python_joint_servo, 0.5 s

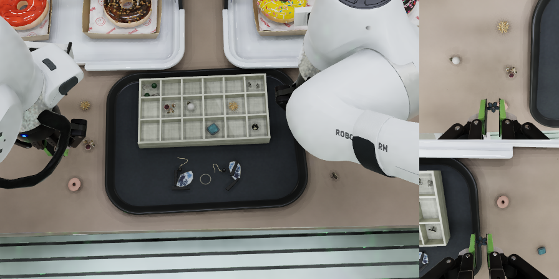R joints 11 -15 23 -148 8 135 30, 351 -166 66, 0 1 -100, -1 -100 -1, 17. L joints -15 -32 -14 -162 -10 131 -18, 303 250 66, 0 -1 -100, -2 -100 1, 17. Camera -3 3 866, 37 0 -93, -2 -100 -1
right.servo_j([0.198, -0.264, 0.410, -2.582, 0.139, 2.353, 0.520])
right.gripper.move(0.017)
left.servo_j([-0.258, -0.564, -0.246, -2.819, -0.176, 2.281, -0.311])
left.gripper.move(0.017)

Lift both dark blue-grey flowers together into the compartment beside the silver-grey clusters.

right.servo_j([0.187, -0.042, 0.467, -2.344, 0.011, 2.321, 0.671])
right.gripper.move(0.000)
left.servo_j([-0.264, -0.418, -0.321, -2.688, -0.173, 2.300, -0.405])
left.gripper.move(0.000)
